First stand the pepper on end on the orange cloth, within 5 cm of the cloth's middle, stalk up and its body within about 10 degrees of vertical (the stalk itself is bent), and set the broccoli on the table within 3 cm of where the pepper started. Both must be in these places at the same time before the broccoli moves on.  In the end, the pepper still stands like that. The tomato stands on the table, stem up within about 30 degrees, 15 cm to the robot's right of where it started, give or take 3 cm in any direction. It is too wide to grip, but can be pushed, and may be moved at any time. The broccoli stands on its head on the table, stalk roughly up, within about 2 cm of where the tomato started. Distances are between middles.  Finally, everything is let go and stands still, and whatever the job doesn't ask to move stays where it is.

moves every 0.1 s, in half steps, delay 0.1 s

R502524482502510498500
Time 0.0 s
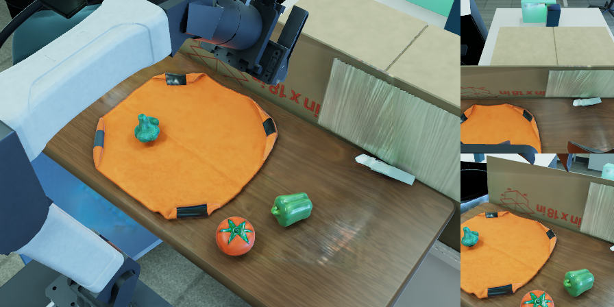C550 R508631402550563559576501435073

R507548465506518495500
R507572447505526493500
R508564457504524496500
R518558458505528493500
R524558459509530491500
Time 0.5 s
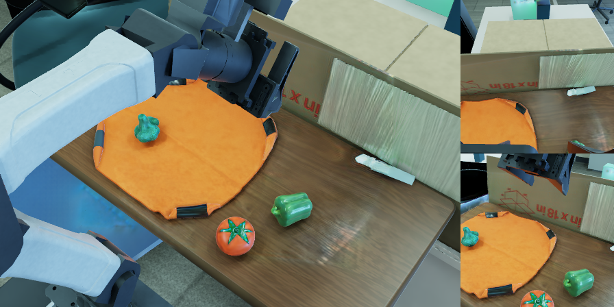C550 R507640395557560556570500429073

R521572446511534491500
R518558456507528493500
R518554458507528491500
R522554458511530489500
R519568448511534491500
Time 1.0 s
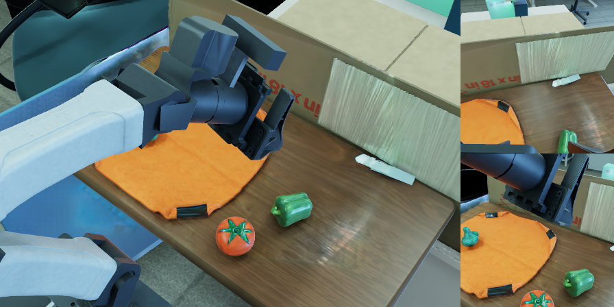C550 R509651387568555549559500419073

R515560452507530493500
R516548462507526493500
R517538468507522493500
R515538466507522493500
R511538469506518495500
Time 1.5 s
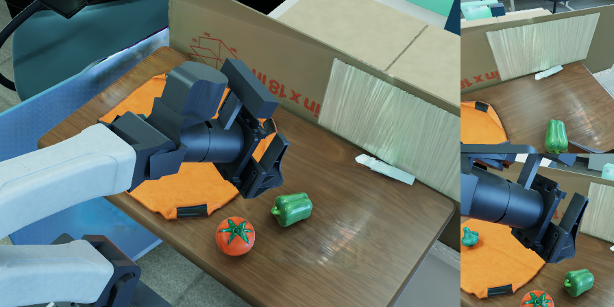C550 R511661380577549541546501411073

R507534473504516498500
R506530477504514498500
R506528479502512498500
R504530478502512500500
R504532478500512500500
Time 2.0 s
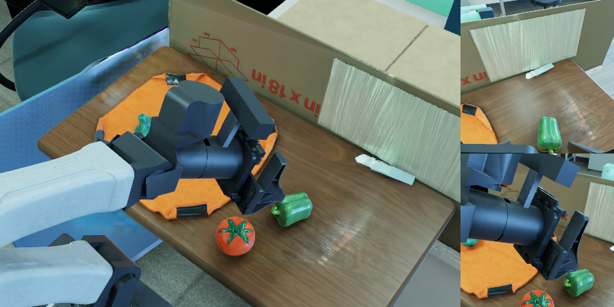C550 R512665377581546537540502409073

R502532478502512500500
R500528480500510502500
R500522482500508502500
R501518486500506502500
R499518486
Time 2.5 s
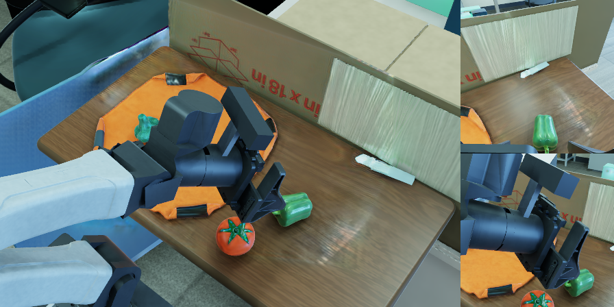C550 R513667375583545534537502407073

R497520488498504504500
R495522486496504504500
R495520488496504504500
R497516492
R500508496
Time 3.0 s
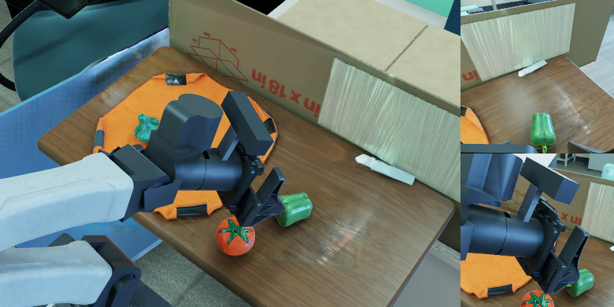C550 R512669374583545533536503407073

R500504498
hold
hold
R510518503
R521532506500498500500
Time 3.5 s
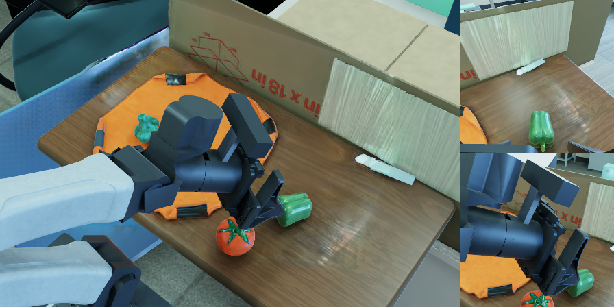C550 R513669373583546532535502406073

R531540509
R534540517502492498500
R534524523503490494500
R537504531509488487500
R533496531509488487500
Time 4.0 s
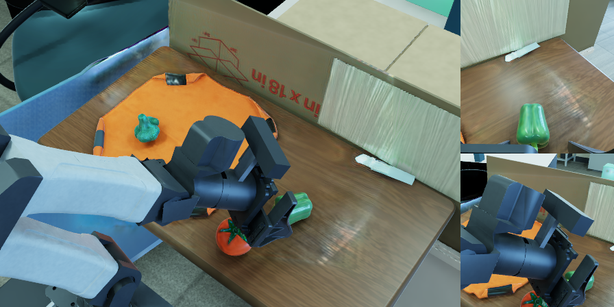C550 R517681372581551528532500405073

R525492526509490487500
R520492522507490489500
R518494518505492491500
R518498516503492494500
R515502515501492494500
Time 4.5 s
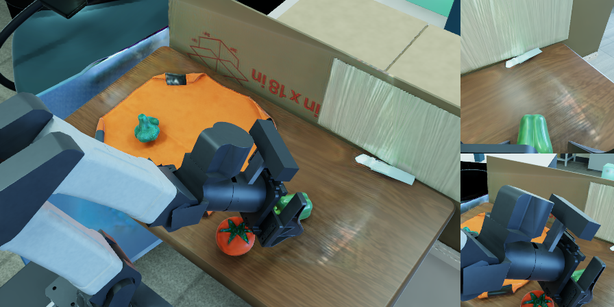C550 R521683374582548530534502406073

R515502515501492494500
R515502515501492494500
R511498513501492494500
R507494511501494494500
R505490512502494496500
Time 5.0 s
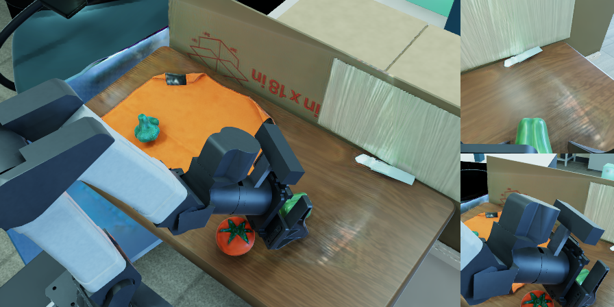C550 R523685375582547531534502406073

R503492510502494496500
R501494510502494498500
R501494508502494498500
R501496506
R500496504
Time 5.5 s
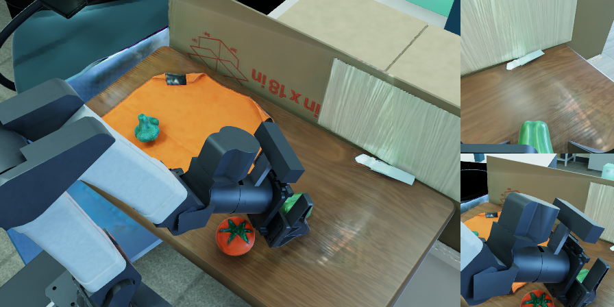C550 R523685376583546533536502407073

hold
hold
hold
hold
R502498500500500498460
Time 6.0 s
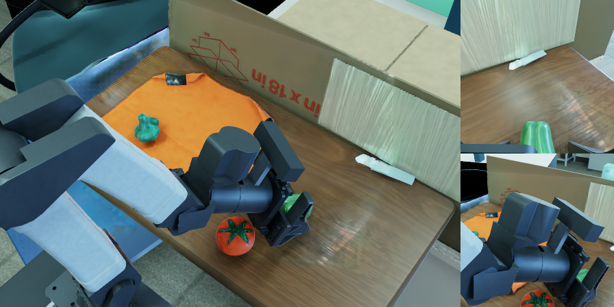C550 R523685376582546534537502407073

R502498500500500498460
R502498500500500500460
R500500500500500500461
R500500500500500500465
R500500500500500500465
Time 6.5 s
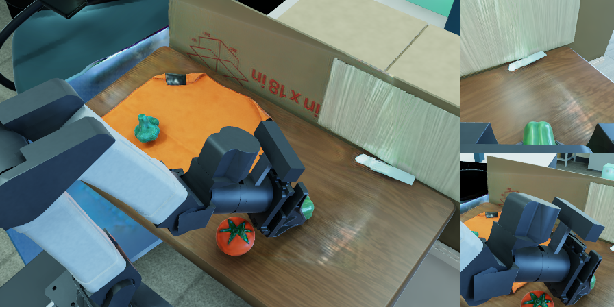C550 R523684376582545534537502407036

R500500500500500500465
R498466500496500504490
R498430498495500509490
R498398500493500515490
R498390500492500521490
R485452489486500525490
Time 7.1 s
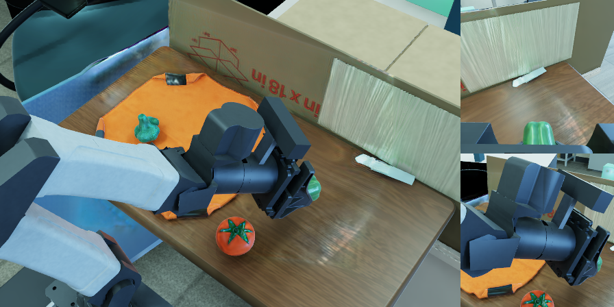C550 R526669378583543535537503407036

R470514481483500530490
R464554477483500528490
R470546481486500523490
R481528490493500515490
R487520493495500511490
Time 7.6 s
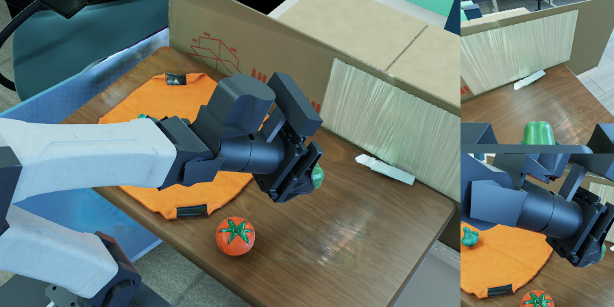C550 R524665376580551533537501407036

R494512497499500506490
R498506498
hold
hold
hold
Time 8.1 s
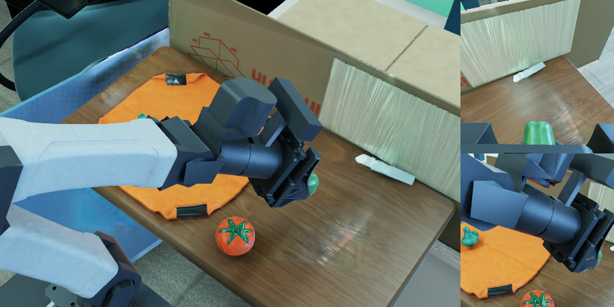C550 R523667376577555532537501407036

R480502520493500515490
R460504538487500529490
R441504554482500542490
R435500557480502546490
R430508543479506548490
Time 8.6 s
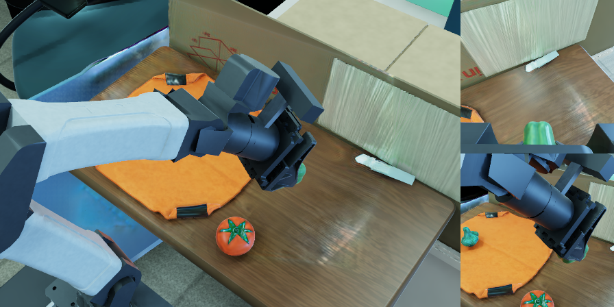C550 R518667383567567531540502408036

R425514535475508551490
R419516532473506551490
R419514534473506551490
R417510536473504551490
R416508540475502553490
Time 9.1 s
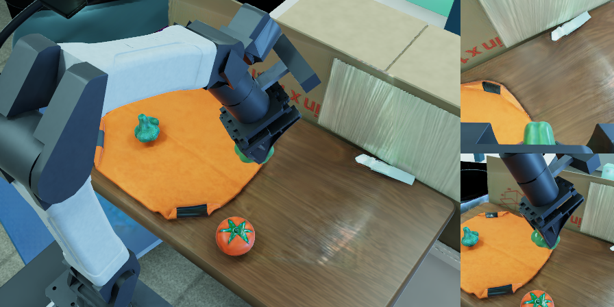C550 R506669395543588519539501408036

R414506543475502553490
R414504543477502552490
R412502543477500552490
R412500543477500554490
R412506543477500554490
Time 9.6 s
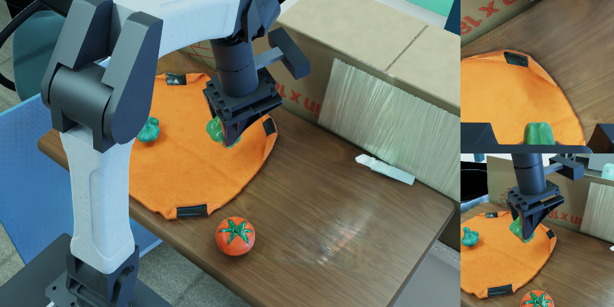C550 R494671406513599504538499407036

R416510542479500552490
R434508526484500540490
R446514519485500534490
R457516514489498529490
R464520520491498527490
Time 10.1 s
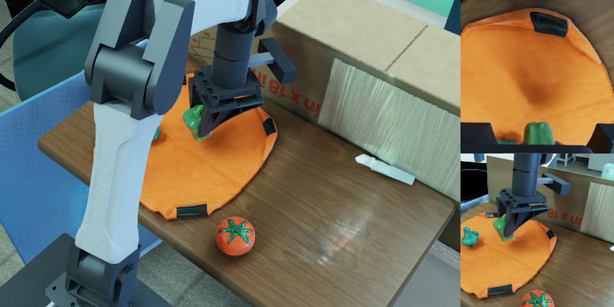C550 R483675413486599492538498407036

R468522521492498525490
R475512516496496517490
R481508514499496510490
R485506512501496506490
R487512513503496506490
